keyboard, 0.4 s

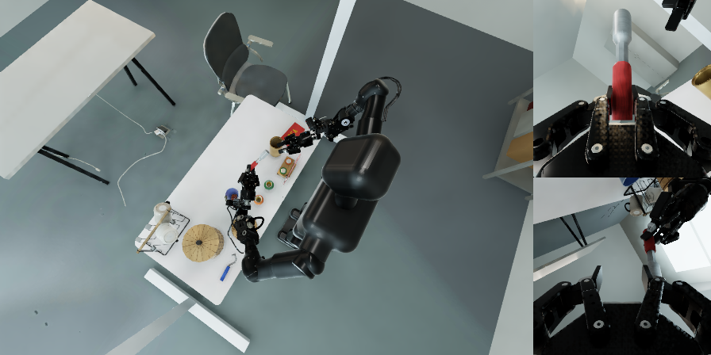R 65 986 459, -94 24 -24, 9 -51 -86, 55. L -76 1001 363, 10 -20 98, 62 78 10, 26. Camera 1297, 0 95 30, 100 0 0

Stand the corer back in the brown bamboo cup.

R> a9 r25 s13 i6 q6 j8 L> x20
